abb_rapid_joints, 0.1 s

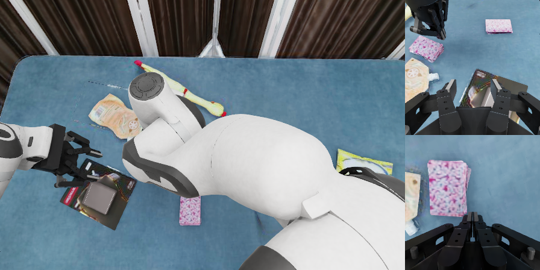R joints 19 36 16 -108 -16 141 19, 524 101 51, 0 -2 -100, -34 -94 1, 1. L joints -9 5 27 -143 -48 125 97, 424 272 133, 2 -60 -80, -100 -4 0, 52. Camera 232 -8 874, 36 1 -93, 4 -100 1
T_ROB_R: MoveAbsJ [19.1,35.7,15.7,-108.0,-16.0,141.5,19.5], vmax, fine, tool0;
T_ROB_R: g_MoveTo 1.5;
T_ROB_L: MoveAbsJ [-8.9,5.1,26.7,-142.8,-47.6,124.6,96.8], vmax, fine, tool0;
T_ROB_L: g_MoveTo 51.5;

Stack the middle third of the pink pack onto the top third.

T_ROB_R: MoveAbsJ [19.4,36.9,15.7,-106.1,-15.9,140.5,19.4], vmax, fine, tool0;
T_ROB_R: g_MoveTo 41.5;
